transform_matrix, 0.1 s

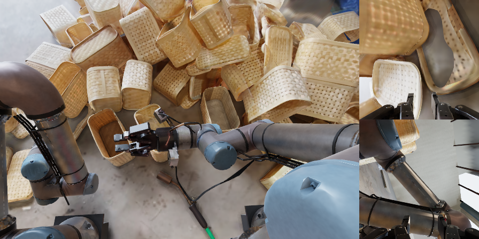R 268 160 403, -10 98 18, 33 -14 93, 46. L 414 576 90, 61 40 -68, -49 -48 -73, 30. Camera 84 1 956, 42 -4 -91, -5 -100 2
right matrix: -0.937 0.333 -0.103 0.268 -0.156 -0.137 0.978 0.160 0.311 0.933 0.180 0.403; gripper: 0.046
left matrix: 0.620 -0.492 0.611 0.414 -0.779 -0.480 0.404 0.576 0.095 -0.726 -0.681 0.090; gripper: 0.030

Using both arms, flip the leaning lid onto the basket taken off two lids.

right matrix: -0.938 0.332 -0.102 0.268 -0.155 -0.138 0.978 0.160 0.311 0.933 0.181 0.403; gripper: 0.045
left matrix: 0.622 -0.442 0.647 0.442 -0.777 -0.450 0.440 0.595 0.096 -0.776 -0.623 0.065
